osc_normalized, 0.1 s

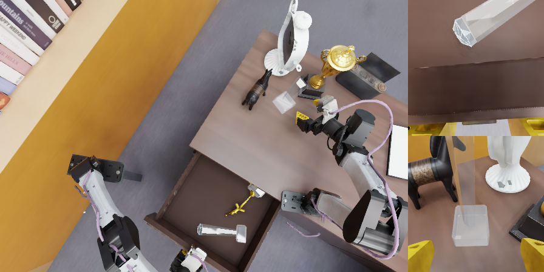R 324 -330 111, 66 62 -42, 68 -73 1, 73. L -264 -5 -71, 39 -17 -90, -43 -90 -2, 43. Camera -20 -16 958, 22 4 -98, 16 -99 0

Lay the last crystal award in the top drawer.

[0.001, -0.003, 0.001, 0.004, 0.001, -0.007, -0.57, 0.000, 0.000, 0.000, 0.000, 0.000, 0.000, 0.07]
